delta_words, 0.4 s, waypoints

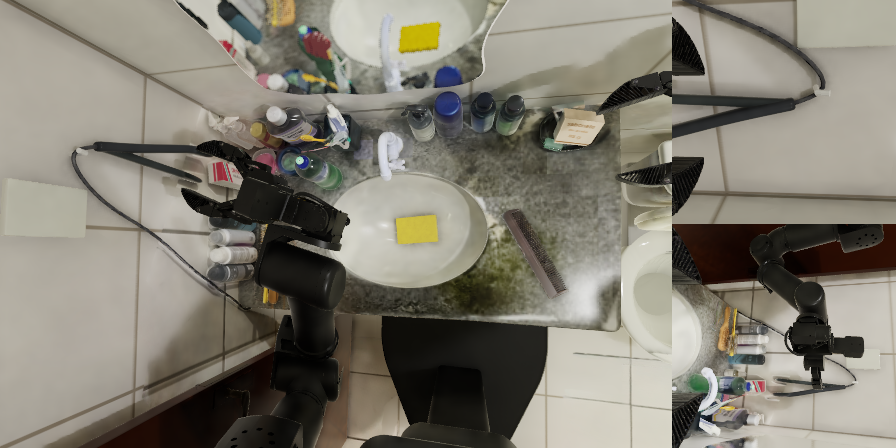R 185 621 134, -96 18 -22, -22 0 98, 84. L -422 586 125, -93 0 36, 36 0 93, 65. Camera 982, -29 95 5, 96 29 0

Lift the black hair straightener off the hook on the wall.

R right 1 down 1 away 1 tipaway 0 close 1 L left 11 up 3 tipaway 1 ccw 2 open 1
